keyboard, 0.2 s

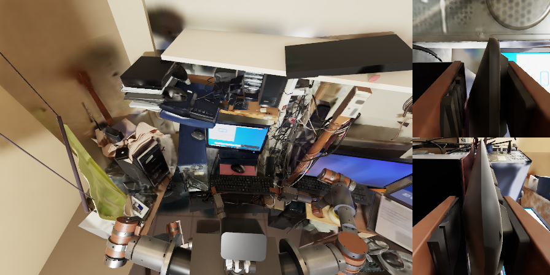R 422 1158 478, -96 0 26, 0 -100 -1, 22. L 28 1159 488, -29 0 96, 1 -100 1, 23. Camera 1183, -1 77 64, 100 2 0

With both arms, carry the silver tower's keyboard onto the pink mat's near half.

R> f2 w1 x6 L> f3 w1 x6
